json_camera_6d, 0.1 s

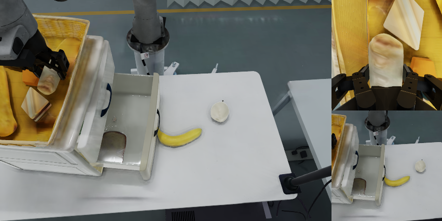R -320 -101 600, 0 46 89, -100 -4 2, 53. Camera 865, 1 -47 -88
{"arm": {"position": [-0.320, -0.101, 0.600], "rotation": [-0.048, 0.885, -0.462, -0.999, -0.043, 0.022], "gripper": 0.053}}

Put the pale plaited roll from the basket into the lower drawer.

{"arm": {"position": [-0.300, -0.123, 0.551], "rotation": [-0.059, 0.882, -0.468, -0.998, -0.055, 0.022], "gripper": 0.013}}
